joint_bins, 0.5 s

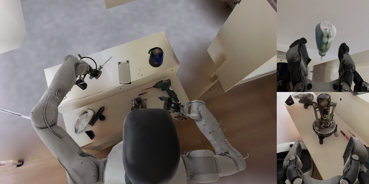R joints -88 -38 80 -118 -37 -46 29, 340 -104 164, 25 91 -34, 97 -26 0, 94. L joints -20 -49 30 -65 167 21 51, 584 289 173, 27 -21 -94, 63 78 0, 64. Camera 70 16 1243, 32 -1 -95, -4 -100 -1

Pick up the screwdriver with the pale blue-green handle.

128 128 128 128 128 128 128 197 110 136 125 119 121 128 148 139
